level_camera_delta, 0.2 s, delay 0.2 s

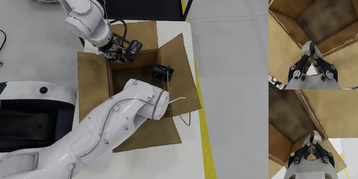R 93 628 171, 26 93 24, 89 -14 -42, 0. L -56 628 345, 37 93 -9, -47 10 -88, 0. Camera 813, 0 94 33, 100 0 0

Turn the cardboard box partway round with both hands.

R503539497500500500500 L500538502500499500500
